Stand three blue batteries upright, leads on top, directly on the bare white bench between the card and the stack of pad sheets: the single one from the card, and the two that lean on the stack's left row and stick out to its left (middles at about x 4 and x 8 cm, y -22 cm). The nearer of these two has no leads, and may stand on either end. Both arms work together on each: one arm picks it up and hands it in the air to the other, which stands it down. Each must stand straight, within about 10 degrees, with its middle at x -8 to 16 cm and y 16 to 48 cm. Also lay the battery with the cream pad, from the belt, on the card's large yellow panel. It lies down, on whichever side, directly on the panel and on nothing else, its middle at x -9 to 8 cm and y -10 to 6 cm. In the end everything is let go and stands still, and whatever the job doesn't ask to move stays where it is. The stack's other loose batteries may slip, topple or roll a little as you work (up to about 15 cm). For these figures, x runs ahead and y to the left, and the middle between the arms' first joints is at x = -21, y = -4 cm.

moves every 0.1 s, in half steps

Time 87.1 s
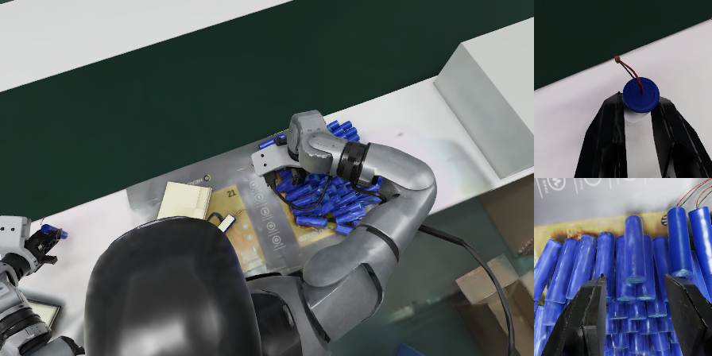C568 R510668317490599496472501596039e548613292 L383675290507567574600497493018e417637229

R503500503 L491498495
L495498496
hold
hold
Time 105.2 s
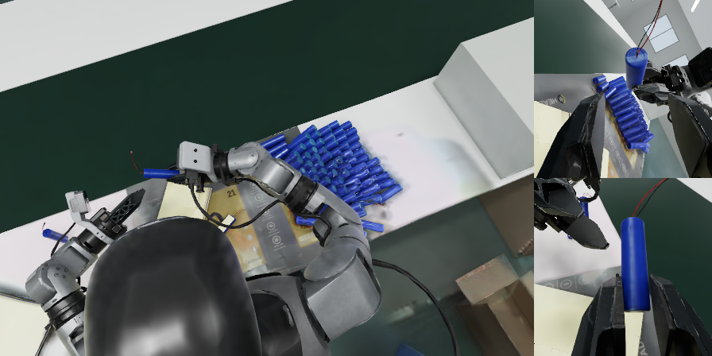C568 R447653311405532500496489599018e528640284 L438651303565499576537413467045e429648234

R495492490 L508492501503504497500
R495492490 L506494502
R496494492 L504496501
R497494497
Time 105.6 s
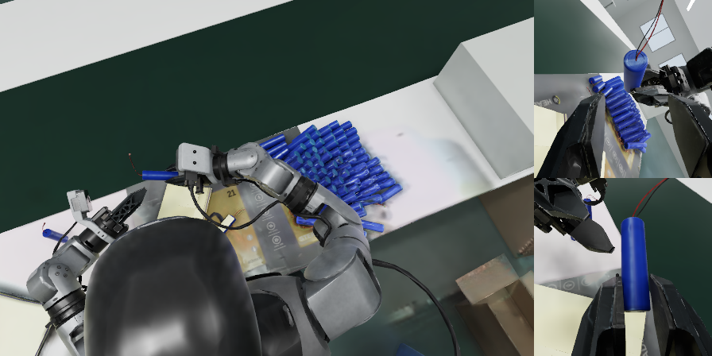C568 R446652310405531498494489599018e528640284 L439651304566497575535413466045e429648234

R499496497
hold
hold
hold
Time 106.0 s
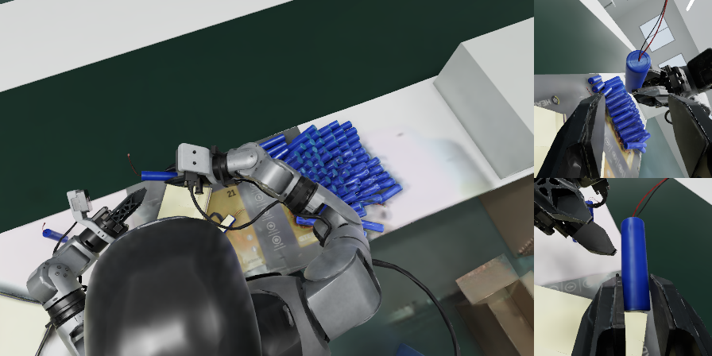C568 R446652310405531498494489599018e528640284 L439651304566497575535413466045e429648234

hold
L507498511
L516498520501498498500
L525498532499498497490
L530498535499498497490
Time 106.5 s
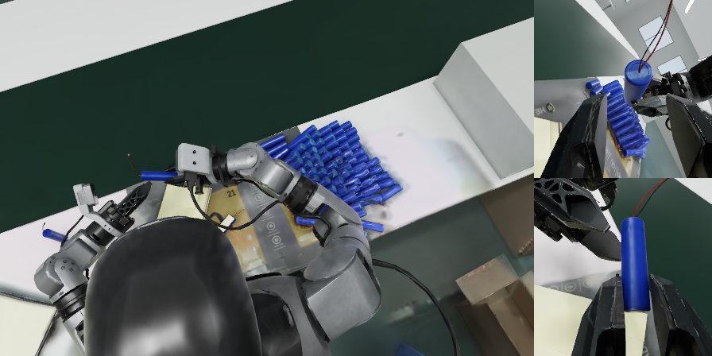C568 R446652310405531498494489599018e528640284 L442650308565496576535413465040e431648237

L527496532500500500489
L523502525498500499494
L515506513
L506506506
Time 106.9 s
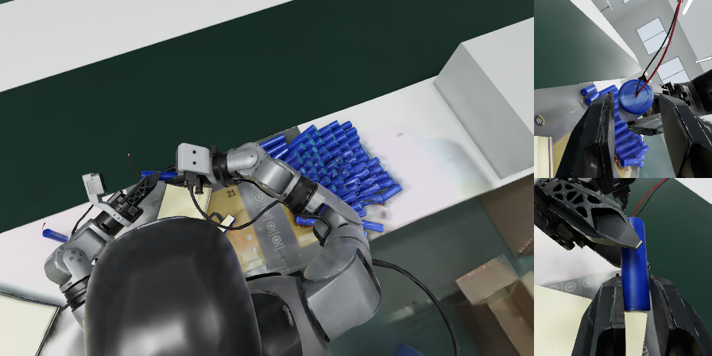C568 R446652310405531498494489599018e528640284 L445649311565495576534413465032e433649240

L501506503497498501468
L501504503499500502468
L504500501500500500483
L504502499500500500483
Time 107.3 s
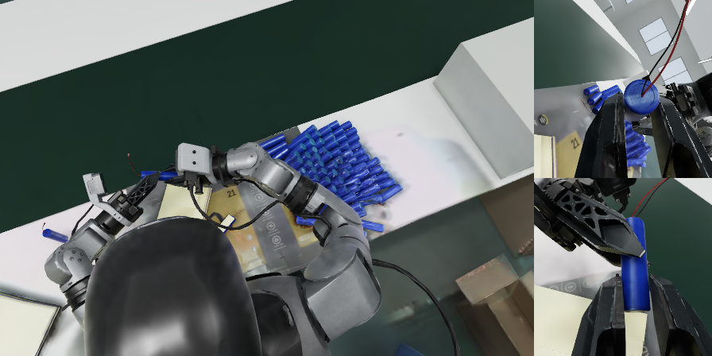C568 R446652310405531498494489599018e528640284 L445649312565496576535413466018e433649240

L503500499500500500483
R500500500500500500519
R500500500500500500519
R500502500500500500515
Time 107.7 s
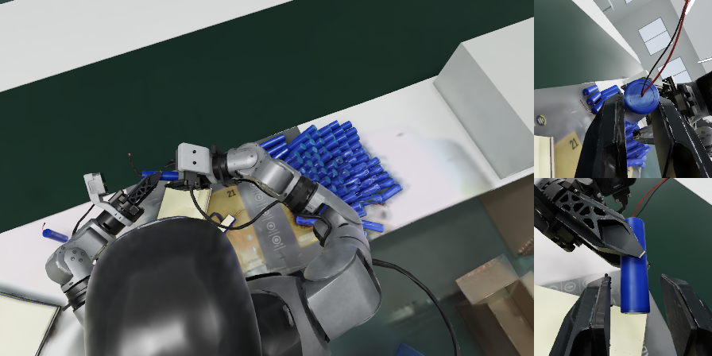C568 R446652310405531498494489599034e528640284 L446649312565495576534413465018e434649240

hold
hold
hold
hold
R504502501 L484496499498500506490
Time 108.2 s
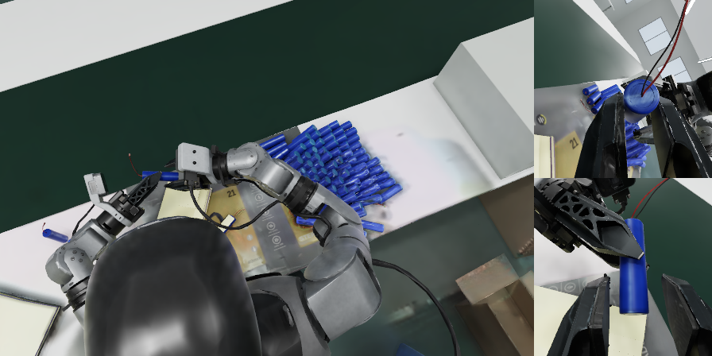C568 R446652310405531498494489599035e528640284 L445649311565496576535413466018e433649240

R508502501 L468492496497498514490
R518500502 L449492483494496525490
R528502503 L441494474493494534490
R535498503498502499500 L443502462493492540490
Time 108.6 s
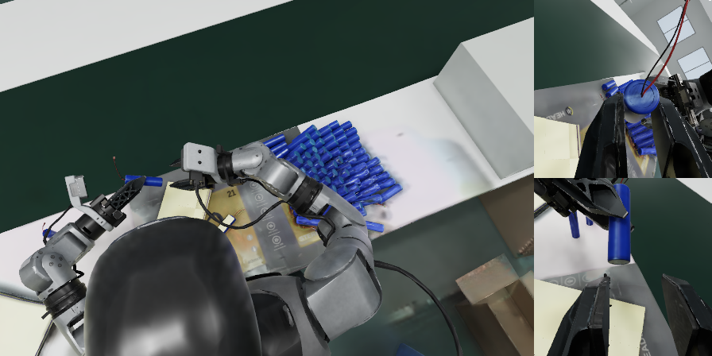C568 R449652311405532498494488599035e530640283 L437649308563509577549418470018e428646237

R537496504 L449512456490492541490
R545494505498506499505 L452520454489492545490
R551494506496508499505 L454522455491492546490
R554490508496510499505 L453528457491490546490
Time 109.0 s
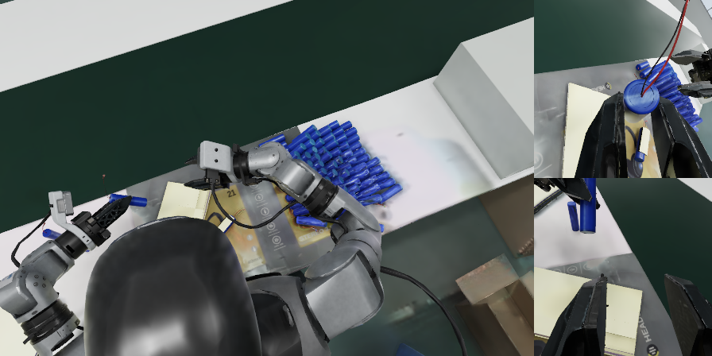C568 R457652311405532501497489599039e536640281 L430653299556530578569431477018e424644229

R554490510494512498500 L451528458493490546490
R553488511494514498500 L449530462494490549490e487482445
R555488512494516498500 L449534462492490548490e493482445
R556486515495516496505 L455536464493492546490
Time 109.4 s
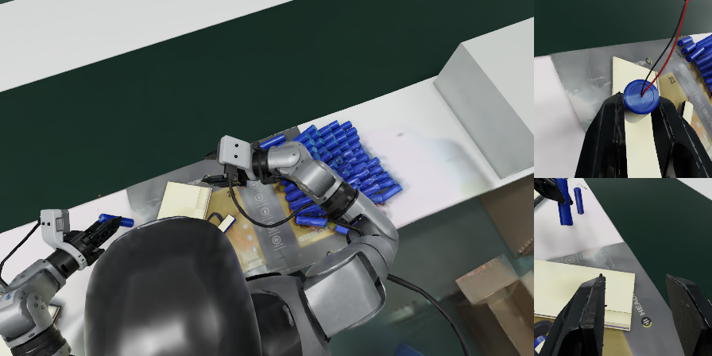C568 R466650313406534507505492600042e543638278 L423660291543547577585450484018e422642219

R557486513495516496505 L456536466495492547490
R553488511495516496500 L451542464494490551490
R549490512494516498500 L454536468494490549490
R535492510496512499500 L463524479496492537490
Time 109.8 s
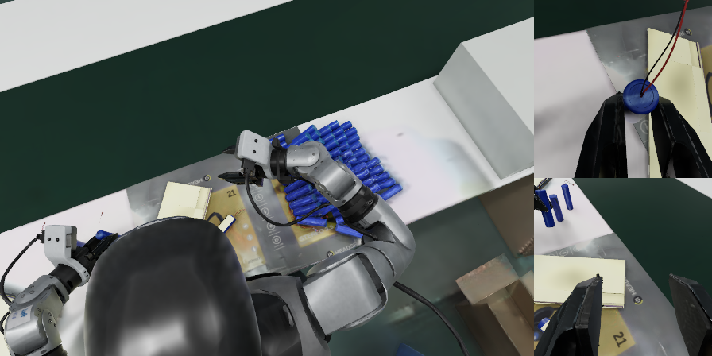C568 R475648315408536515514495599045e548636275 L418668284525560576596474489018e425640211

R529494508496508499500 L465518484496494530490
R525498506497508497500 L468520483497494528490
R523500506497506497500 L469522479496494526490
R520500504497506497500 L472516484496494524490
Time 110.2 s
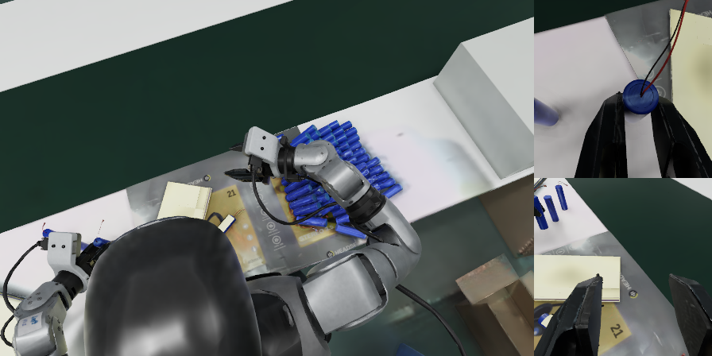C568 R477647316408536517517495598045e550635274 L415671282517564575598484491018e426640209

R516502503 L476510490498496518490
R516504503 L478510490499496516490
R516504503499504497500 L479510489497496514490
R516504503499504497500 L479512489497494514490
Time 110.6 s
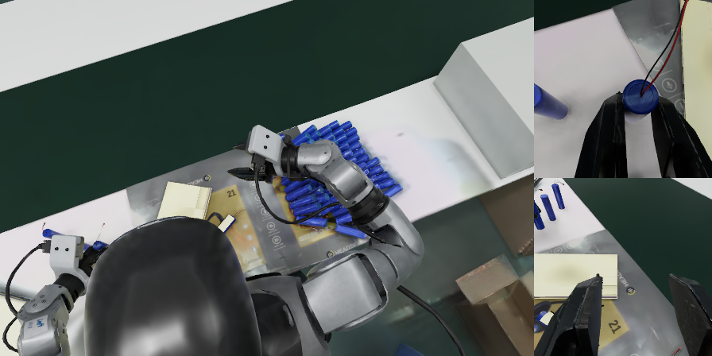C568 R479647317409537519518496598045e551635274 L414673281513566574599491491018e426640207

R516502503499506497500 L479512489497494516490
R516500503 L479510489497494516490
R515502501 L480506489498496512490
R512504502 L484504492499496508490
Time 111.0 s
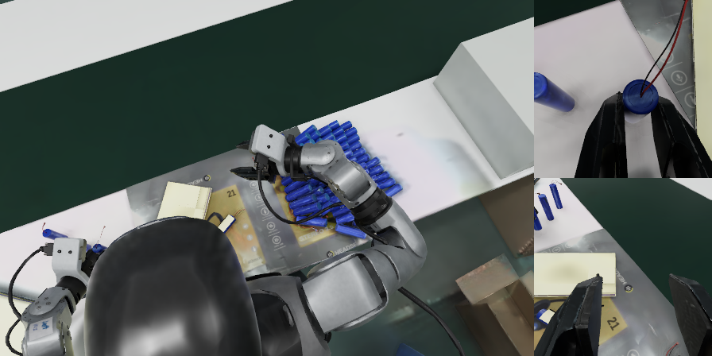C568 R480646317409537520520495598045e551635273 L412674280509567574600496492018e427640206

R508504501 L485502495500498506490
R506504500 L485502493498496506490
R506504500 L485502493498496506490
R506504500 L485502493498496506490
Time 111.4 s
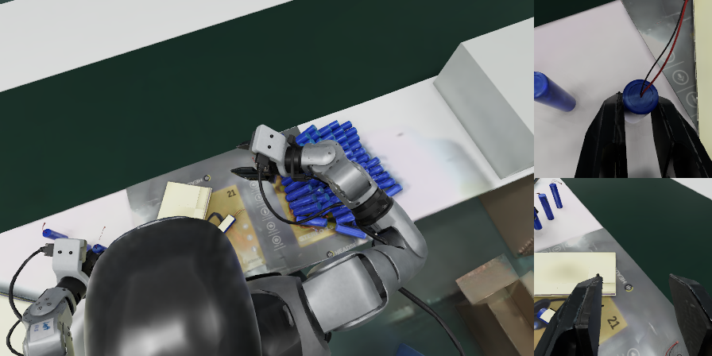C568 R481646317409537520520496598045e552634273 L412675280508567574600497493018e427640206

R506504500 L487500496
R504504501 L491498497
L494498498
hold
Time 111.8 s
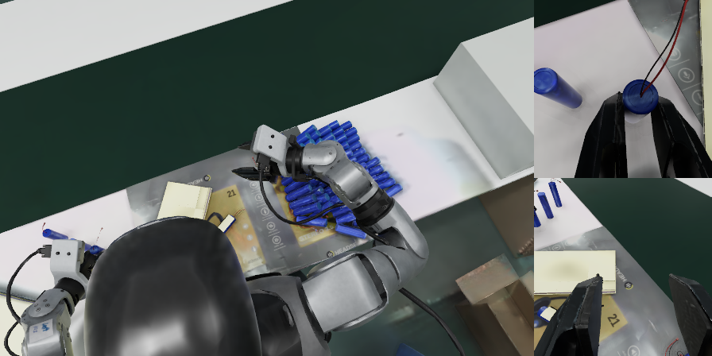C568 R481647317410538520520496598045e552634272 L411674279506567574600498494018e428640206

hold
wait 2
L500516500
L501532498
L503536499
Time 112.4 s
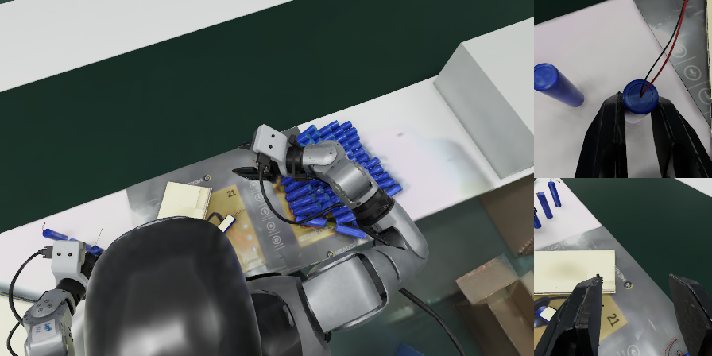C568 R481647317410538520520496598045e552634272 L410677279505567574600499494018e428640206

L504532499
L504518499
L504510501
L504506499499500497525
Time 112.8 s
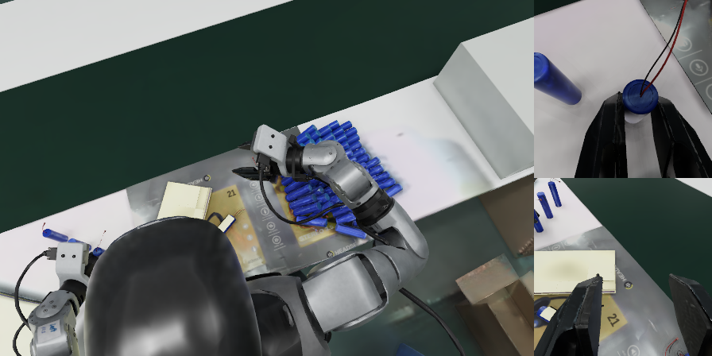C568 R481647317410538520520496598045e552634272 L410679279505567574600500494020e429641206

L504506499499500497525
L504506499499500497520
L504506499
L504504501
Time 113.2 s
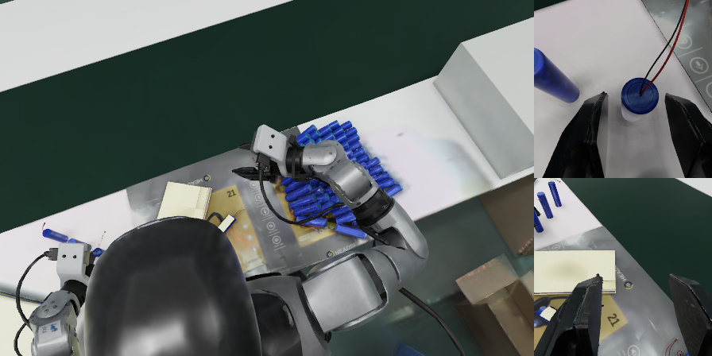C568 R481647317410538520520496598045e552634272 L410680279505568574600499494041e429641206

hold
hold
L501492492
L500482481
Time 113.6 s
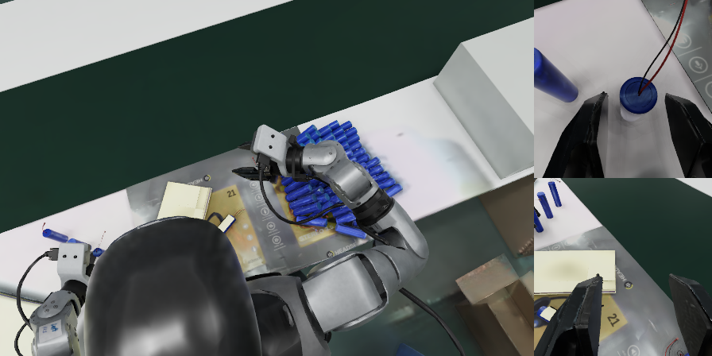C568 R481647317410538520520496598045e552634272 L410680278505568573600499494041e429640205

L498460470
L495440465
L493420464
L492410466
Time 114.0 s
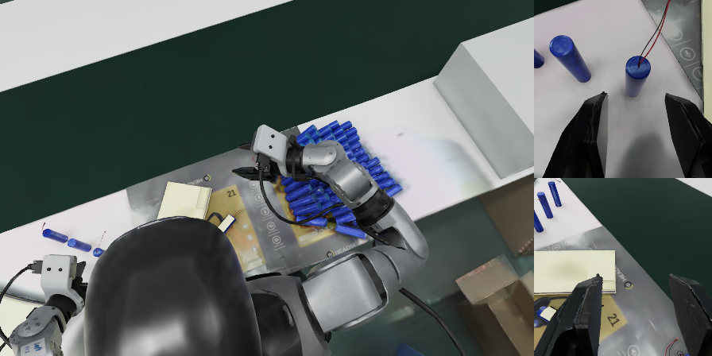C568 R481647317410538520520496598045e552634272 L409671271504569573600500495041e429636199

L494420475
L494432479
L496460488
L498480493
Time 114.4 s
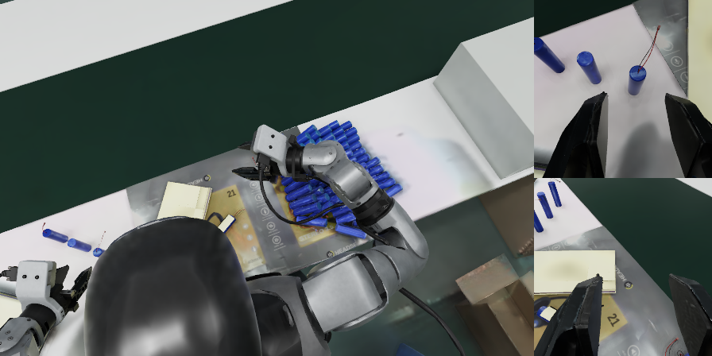C568 R481647317410538520520496598045e552634272 L408661268504567574600500495041e428632197

L501494498
hold
hold
hold
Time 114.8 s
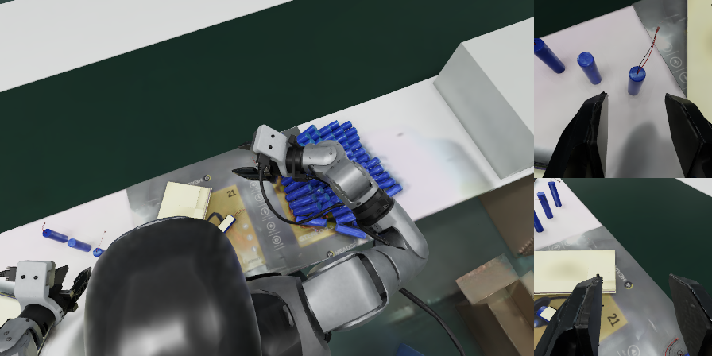C568 R481647317410538520520496598045e552634272 L408660268504567574600500495041e428632197

hold
hold
hold
hold
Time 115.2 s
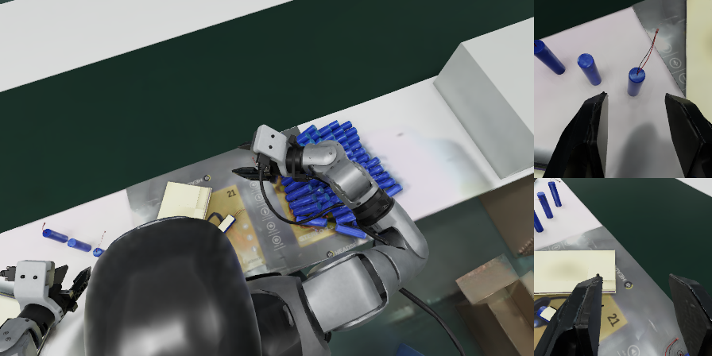C568 R481647317410538520520496598045e552634272 L408660268504567574600500494041e428632197

hold
hold
hold
hold
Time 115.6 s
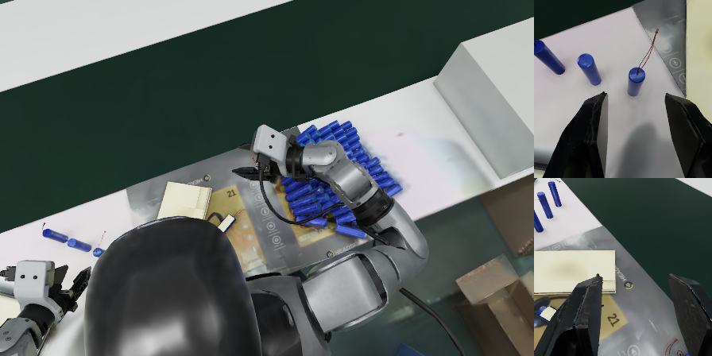C568 R481647317410538520520496598045e552634272 L408660268504567574600500494041e428632197

hold
hold
hold
hold
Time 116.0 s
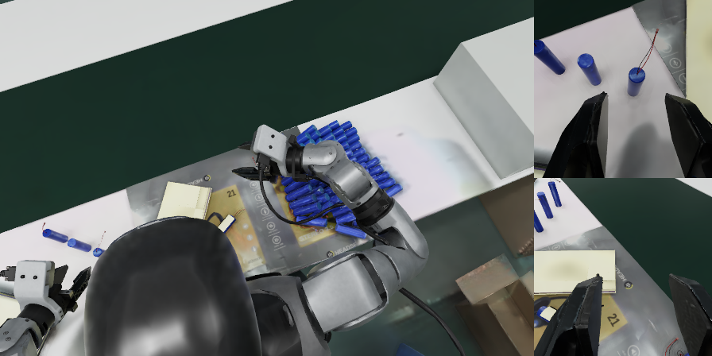C568 R481647317410538520520496598045e552634272 L408660268504567574600500494041e428632197

hold
hold
hold
hold
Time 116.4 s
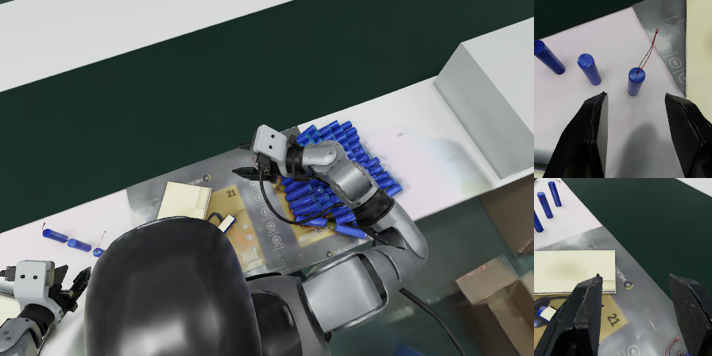C568 R481647317410538520520496598045e552634272 L408660268504567574600500494041e428632197

done
